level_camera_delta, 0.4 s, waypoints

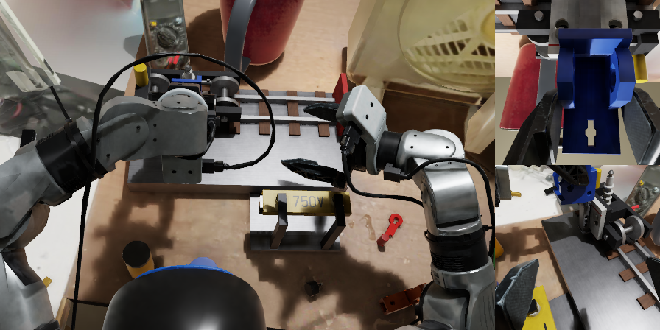R 119 547 335, -86 37 36, 39 0 92, 82. L -33 548 385, -1 72 70, -100 0 -2, 39. Camera 716, 8 88 47, 100 -9 0

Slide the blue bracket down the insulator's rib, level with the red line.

R500500500500500500500 L499511502501499500461
